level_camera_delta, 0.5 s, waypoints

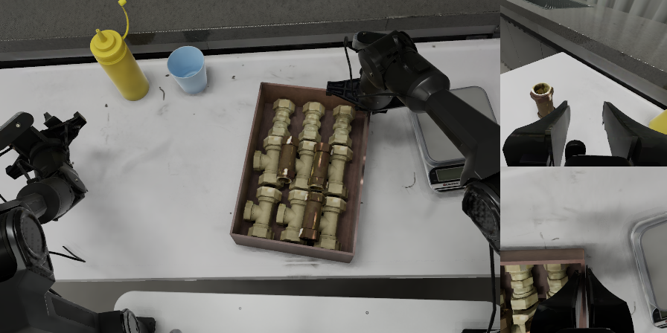R 138 770 404, 3 98 17, 98 0 -19, 4. L -473 736 380, -51 43 74, 79 -10 60, 38. Camera 845, -10 93 36, 99 11 0

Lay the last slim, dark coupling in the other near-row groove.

R500500500500500500496 L454516478507485521499
